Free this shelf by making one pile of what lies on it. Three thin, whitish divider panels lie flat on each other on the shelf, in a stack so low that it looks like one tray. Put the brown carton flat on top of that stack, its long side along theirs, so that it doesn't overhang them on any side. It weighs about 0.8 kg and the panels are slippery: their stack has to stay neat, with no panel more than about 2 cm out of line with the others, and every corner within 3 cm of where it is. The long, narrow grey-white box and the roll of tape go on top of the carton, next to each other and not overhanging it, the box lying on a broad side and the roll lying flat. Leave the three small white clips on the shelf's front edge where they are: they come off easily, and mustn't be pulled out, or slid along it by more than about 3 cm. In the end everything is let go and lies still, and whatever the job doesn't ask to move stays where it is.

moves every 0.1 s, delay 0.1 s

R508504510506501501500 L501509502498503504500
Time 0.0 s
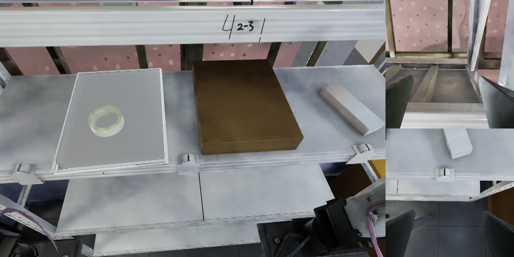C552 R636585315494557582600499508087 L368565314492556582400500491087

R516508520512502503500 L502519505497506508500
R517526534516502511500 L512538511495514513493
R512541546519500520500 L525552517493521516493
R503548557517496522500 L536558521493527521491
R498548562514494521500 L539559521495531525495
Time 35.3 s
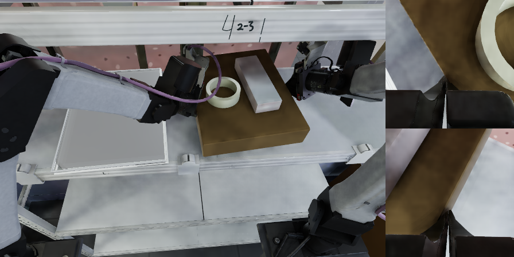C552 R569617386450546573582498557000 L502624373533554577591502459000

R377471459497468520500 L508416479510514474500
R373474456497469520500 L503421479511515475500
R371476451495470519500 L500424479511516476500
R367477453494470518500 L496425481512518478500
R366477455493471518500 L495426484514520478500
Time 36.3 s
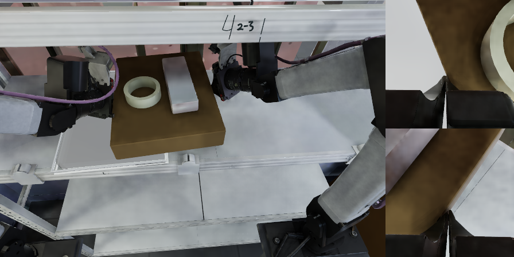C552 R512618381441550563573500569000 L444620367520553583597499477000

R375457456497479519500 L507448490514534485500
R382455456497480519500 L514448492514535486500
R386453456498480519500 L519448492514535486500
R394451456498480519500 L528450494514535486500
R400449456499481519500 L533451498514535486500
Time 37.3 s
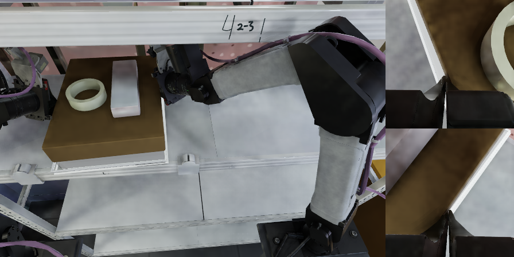C552 R478620378442553562574501568000 L410620365522551583597498475000

R435474455499478519500 L566486496508531484500
R436478452498477519500 L567489494507531484500
R437482449497476518500 L568491493507531483500
R438481447496476517500 L568487494507531483500
R438478446496475517500 L568482495507531483500
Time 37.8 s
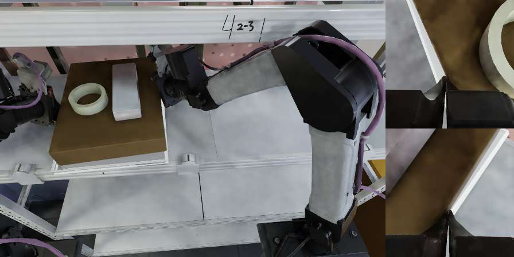C552 R477625381443550565575500566000 L410626366523550584597499474000

R439483445494475516500 L567482493505530483500
R441491442493475515500 L566487491504528483500
R452499450492480512500 L556492491502524486500
R463508457492484508500 L547497491500519488500
R476511468493489505500 L534498494500514491500
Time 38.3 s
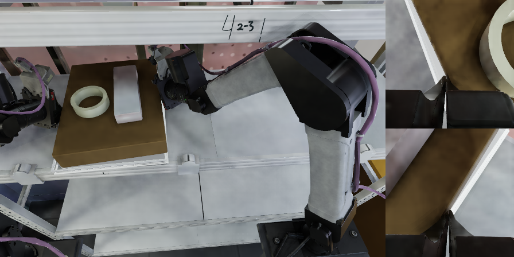C552 R477626381443549566576499565000 L410628366523548584597499474000

R489514479495495502500 L521499496500509495500
R504507490497499501500 L507500497499505497500
R519500502499504501500 L494500498499501500500
R524500502499503501500 L489497500500501500500
R526500500 L485492502502502500500
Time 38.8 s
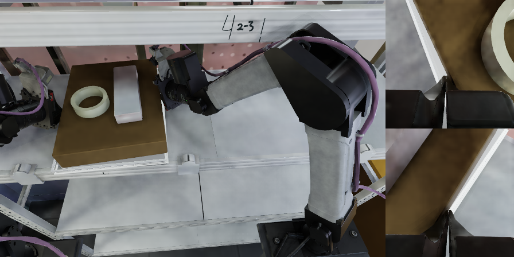C552 R478627382443548567576500565000 L409629365523549584597499474000

R518501497 L487493500502502500500
R508500496500500499500 L491496498501503500500
R503498494 L498496500501503500500
R503498494 L501495502502503500500
R503498494 L503494503502503499500
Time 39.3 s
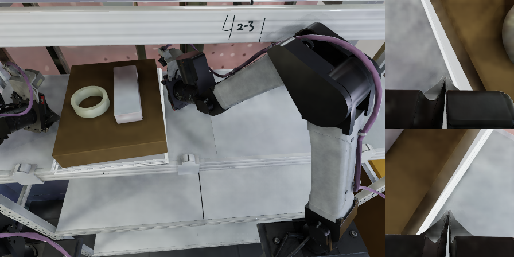C552 R483629383444549567577501564000 L404630363523550584597499475000

R503498494 L502495502
R503498494 L502494503
R503498494 L502494503
R503498495 L501494503
R502497497 L500494503
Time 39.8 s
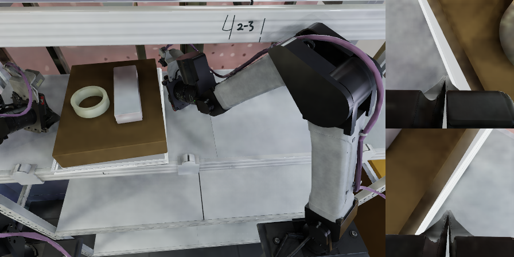C552 R483629383444549567577501564000 L404630363525549583596498473000

R501499498 L500495503
L499495503
L499495503
L499495503
L498496503
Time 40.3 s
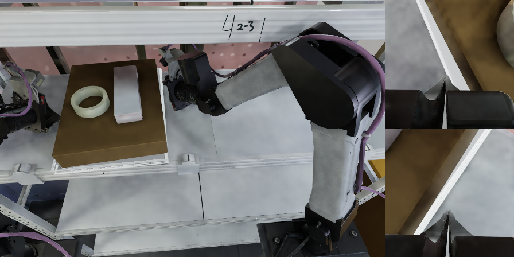C552 R484628382444549567577500564000 L404630363526549583596497472000

L499497502
L499498501
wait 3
R488504497 L506498504500502501500
R476507494499502498500 L512497509500505501500
R473507494 L515498507500504501500
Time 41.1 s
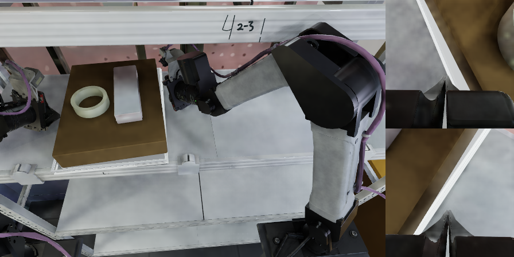C552 R483629381445550567577499563000 L404629365526548584596498472000

R473505498 L516501503
R473504498499500503500 L524506497498503499500
R468504493497497504500 L530506494498504497500
R452494480496489509500 L539501492499509493500
R437485468495481514500 L551496490500516488500
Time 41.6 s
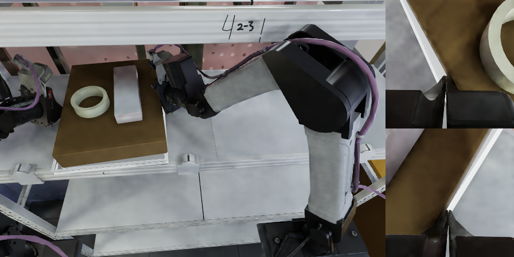C552 R478628380448551569578496562000 L409627367528548583595500468000

R427471462496477518500 L560488489502521485500
R417457457497473521500 L568481489504526483500
R419444457499473522500 L566469492506526484500
R420430457500473524500 L565458496508526485500
R421427457500473524500 L564453496508526485500
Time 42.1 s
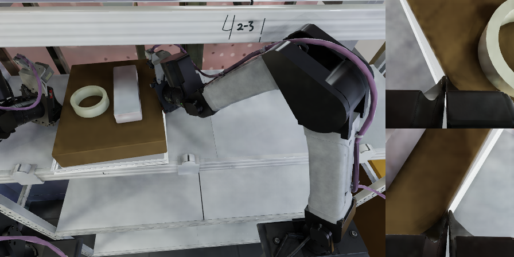C552 R477628379448552568579497562000 L409627367527548583595500469000

R422423458501474524500 L563451497509527485500
R421421459502476525500 L560456500508528484500
R420419460503477526500 L557462502507529483500
R419419462503479527500 L557468502506530483500
R420420464504481527500 L558474501506532483500
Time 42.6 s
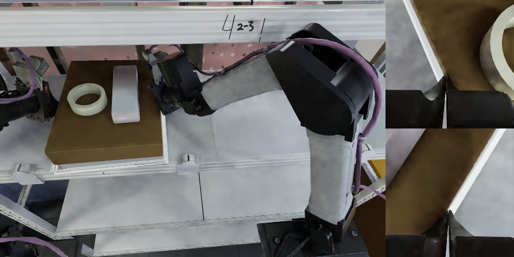C552 R477628376449555566578498562000 L408622367527549583595500470000

R423434468503482525500 L562482497505532483500
R426449470502482523500 L564490494504531483500
R429455471501481523500 L567497489503530482500
R431461471501481522500 L569502486502530482500
R431464471501480522500 L569504483501530482500
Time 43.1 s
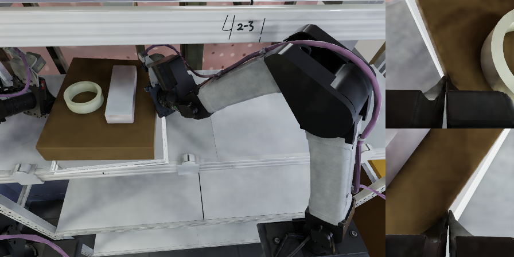C552 R475628374450555567579498561000 L406622370528547584595501467000

R432469470500480521500 L570506480499530481500
R433470469500479521500 L571505479499530481500
R434469468499479520500 L572501480500530481500
R437480464497479518500 L572505478498529481500
R439491462495479516500 L572512475496528480500
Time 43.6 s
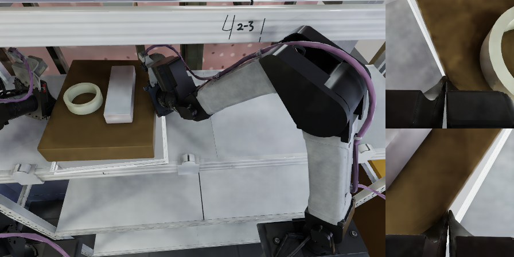C552 R474628375449552568580499560000 L405625371528547584595502468000

R450499469495483513500 L562516476495524483500
R460508475495487509500 L553518477494520485500
R473511484496491506500 L541515481495515488500
R485514494498496503500 L529516484495510492500
R499506505500500503500 L515515488496506494500
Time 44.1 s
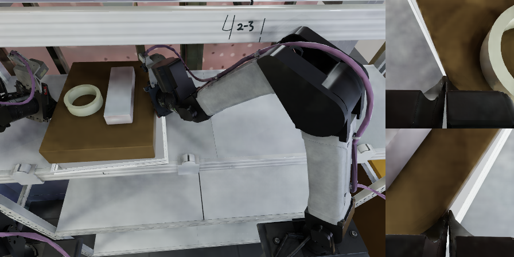C552 R474629376449551569580499560000 L405627370527547584595502468000

R514499515502504502500 L501512492496503497500
R518500514501504502500 L497511492497503497500
R520500511 L494509494497504497500
R517498508 L492508495498503498500
R512493506501499503500 L491508497498503499500
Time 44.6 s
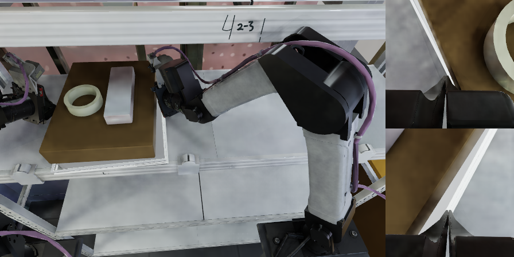C552 R479630378452551571582499557000 L403627369529548583594500467000

R506492505502498503500 L496508497498502499500
R502494504501498502500 L500509498498502499500
R499496503 L503509498498502499500
R498496503 L502509498
R499496503 L502510498
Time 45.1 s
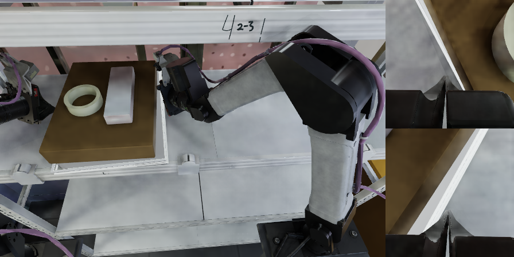C552 R482629379451551571582499557000 L400627369531547583594500465000

R499496503 L502510498
R499496503 L502508498
R499496503 L501504499
R498496502 L501502499
R498496502
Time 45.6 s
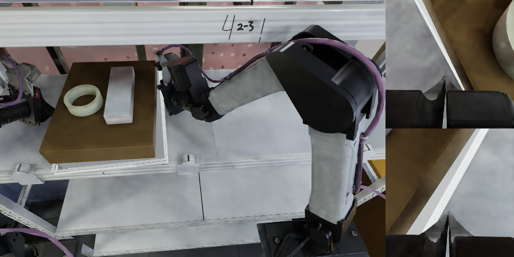C552 R482630379450551571582499558000 L401629368532548582594498465000

R498496502
R498496502
R498497502
R499497502
R499497501
R499498501
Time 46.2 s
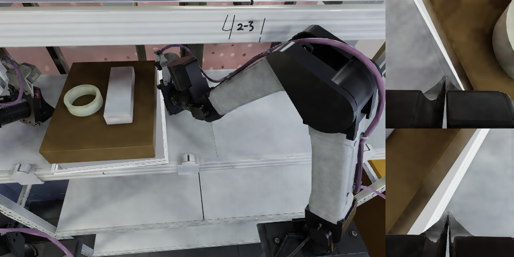C552 R481629379450550571582500558000 L401629368532548582594498465000

R499498501
hold
R499498501
R499499501
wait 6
R488502494500503500500 L499501503499502499500
R477503488500505499500 L497500506499504499500
R476504489499505499500 L504498505500505500500
R480513488497504498500 L512492505503504502500
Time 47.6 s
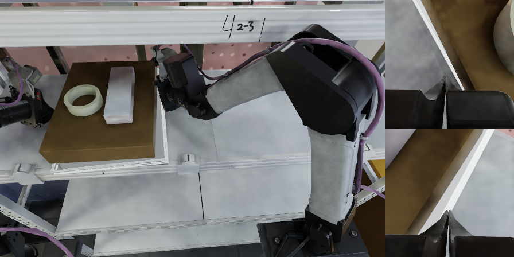C552 R477625379450546573582500557000 L401631368534550579593496463000

R483520488495501498500 L523488504504505500500
R477521485494498499500 L531486502504507498500
R460510473494490504500 L541483497504511493500
R446500462493484510500 L551480494504516488500
R437486457494480514500 L560472493506521485500
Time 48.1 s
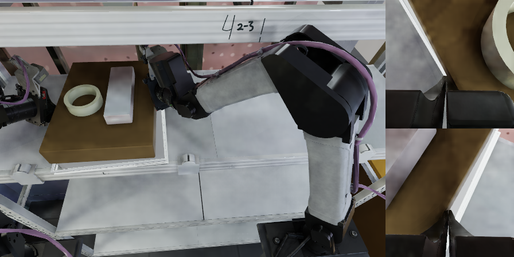C552 R474623379453546575584498554000 L405630369536550579592498460000

R427472452495476518500 L568464492508526483500
R429459452496476519500 L566456495508526484500
R430445453498476520500 L564448498509526484500
R432442454497475521500 L565444498510526485500
R434439455498475521500 L565440501511526485500
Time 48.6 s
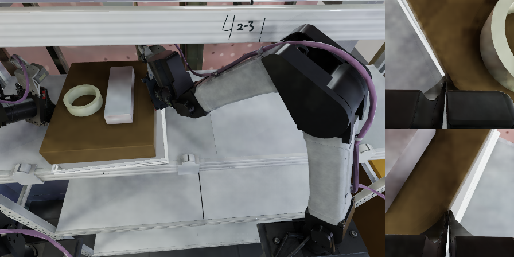C552 R473623379454547575584498553000 L405630368536551578592496460000

R437439459498473522500 L567443498512524485500
R440438463499472522500 L569446497512522485500
R441442464499470522500 L570449496512521484500
R442448463499469520500 L571455493510521484500
R441465459498470518500 L569470491506521483500
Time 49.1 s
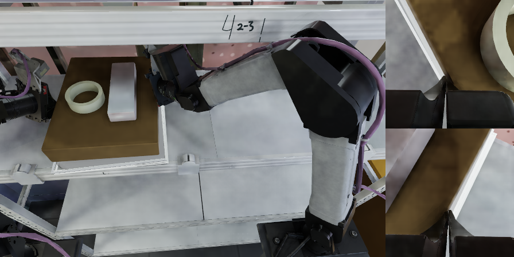C552 R476620380452548573583499555000 L407626368533550580593498462000

R440481456496471516500 L567481491504522483500
R438485454496472516500 L564483493505523483500
R437490452495472516500 L563484494506523483500
R437496450494473515500 L562486494505524483500
R438502448493473513500 L562486493505524483500
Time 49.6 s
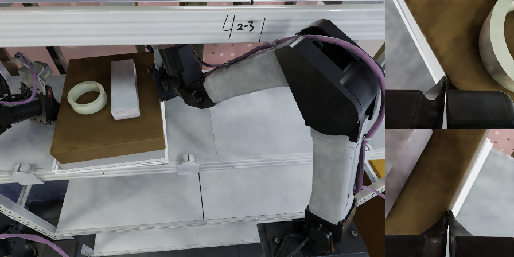C552 R476618383449545574582500557000 L409628367531550581594497465000

R439505446492472512500 L563484493505525484500
R440504445492472512500 L563483492505525484500
R442512442491472511500 L562487490503524484500
R444521440489472509500 L562494488501524484500
R454529447488476505500 L552498489500519487500
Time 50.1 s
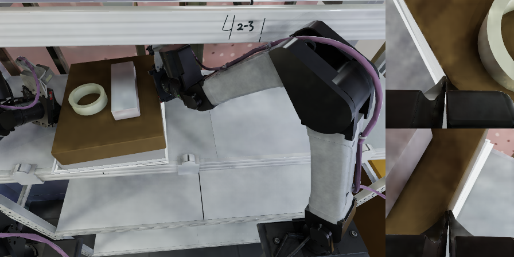C552 R476620384449544574582500557000 L409630368531550581594497466000

R464534453488480503500 L542502490499515489500
R475531463490486501500 L529503492498510493500
R487534473492491499500 L517505495498505496500
R499526481494494498500 L501503497499501498500
R511518488496498498500 L485502500499497501500
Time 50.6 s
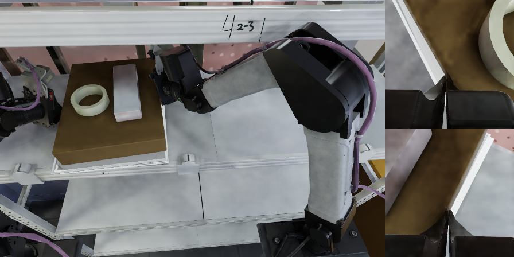C552 R476623384450545574583499556000 L409630368532549581594497465000

R516518488496498497500 L480500500
R519518488495497497500 L478496502501498501500
R516518489496497497500 L482490505504500501500
R515518492497498497500 L488488505504502502500
R511517491497499497500 L494491504503502501500
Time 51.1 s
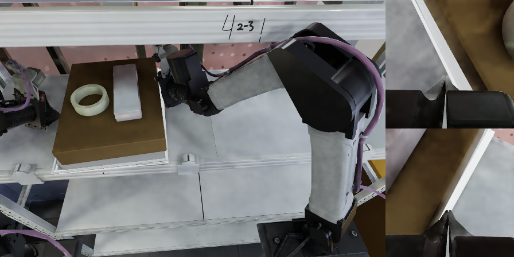C552 R479625383448546572581501558000 L403631366529550581595496468000

R508516491496499496500 L497491505503502501500
R507515491497499497500 L498491505503501501500
R507514492497499497500 L498491505503501501500
R508514492497499497500 L497491505
R508514492497500497500 L497491506
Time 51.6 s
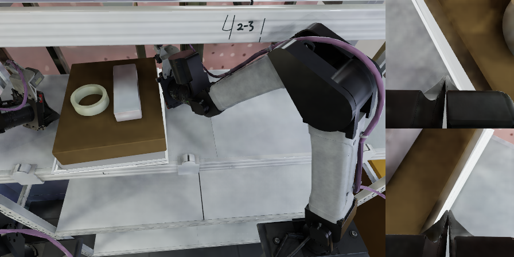C552 R480625382447546572581500559000 L403631366531550581594496467000

R507512493497500497500 L497492505
R504507496 L498494503
R502504498 L499497501
R502503498 L500497501
R501503498 L500497501
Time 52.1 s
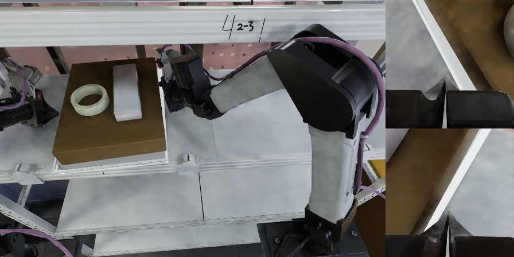C552 R482628381448549571581500559000 L402630367531549582594497466000

L500497501
L500498501
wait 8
R502497498 L497498497
R506495495 L495496494
R513491488500500501514 L488491486500500500514
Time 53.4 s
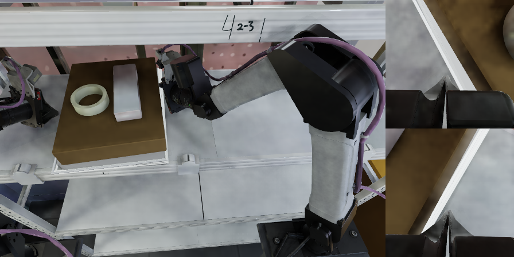C552 R482628380449549570581500559000 L402629367530549582594497466000

R519487484500500501505 L483488480500500501505
R524485478500500500513 L480485473501501501513
R526483475500500500509 L482484469502502501509
R527484469500500500540 L484486462502503501540
R526485465500500500532 L487488457502504501532
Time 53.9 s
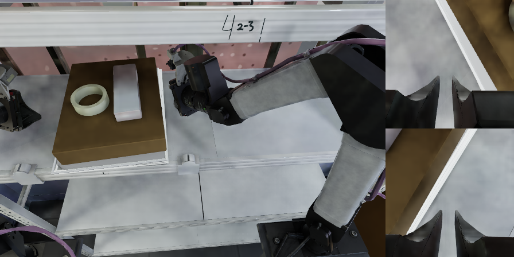C552 R491622371448549570580500559022 L393622357527550582595497470023

R524488463500501500540 L489491455501505501540
R522489463500501500530 L492493456502505500530
R515493471500501500531 L495495468503506501530
R510497479500501500516 L498495479504506502515
R505502489499502500507 L501497490504505502506
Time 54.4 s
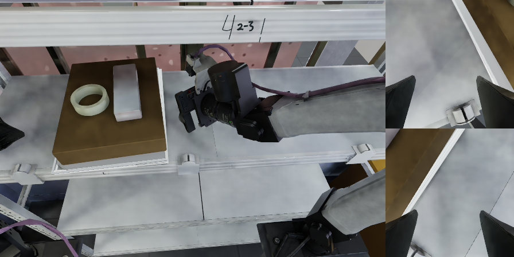C552 R501615357447548570580499560083 L387617340528550582595495471084

R502506494 L501498497504504502500
R500506497 L502499500502503500500
R499506498 L502502499
R499506498 L502502499
R499506497 L501502500
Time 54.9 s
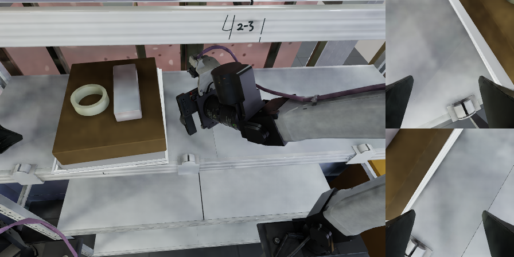C552 R502614356448548571580499560087 L387616339529548582594498467087

R499506498 L501502500
R500506499 L501503500
R501505500 L501503500
R500505500 L500503500
R500504500
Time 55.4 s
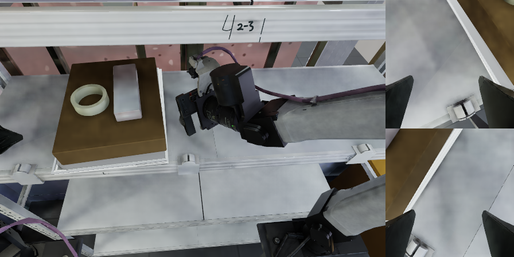C552 R502615355448548571581500559087 L387616339531548582594498466087

R500503500
hold
hold
hold
hold
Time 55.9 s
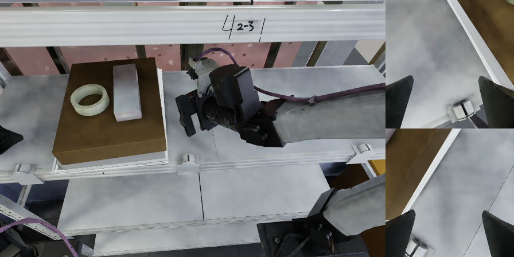C552 R502615355449549571581500559087 L387616339531548582594497466087

hold
hold
hold
hold
hold
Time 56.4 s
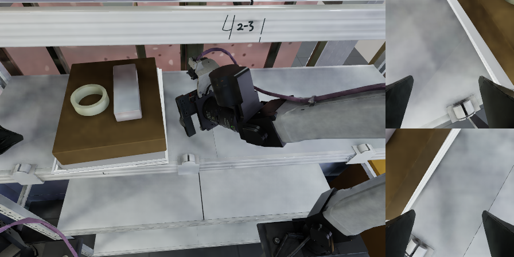C552 R502615355449549571581500559087 L387616339531548582594497466087

hold
hold
hold
hold
hold
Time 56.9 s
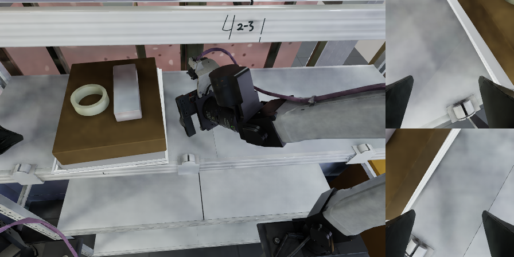C552 R502615355449549571581500559087 L387616339531548582594497466087

done
